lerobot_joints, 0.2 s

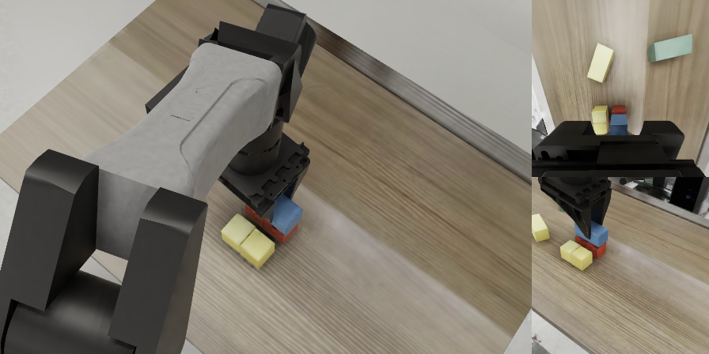R joints 20 98 67 -57 -4 -69, 282 72 56, 1 9 -100, 100 -2 1, 25. Camera 49 -107 750, 33 28 -90, 64 -77 0
{"j1.pos": 19.7, "j2.pos": 97.5, "j3.pos": 66.8, "j4.pos": -57.1, "j5.pos": -4.5, "j6.pos": -68.8, "grip.pos": 34}

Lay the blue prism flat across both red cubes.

{"j1.pos": 20.0, "j2.pos": 99.1, "j3.pos": 67.2, "j4.pos": -56.9, "j5.pos": -4.9, "j6.pos": -68.5, "grip.pos": 0}
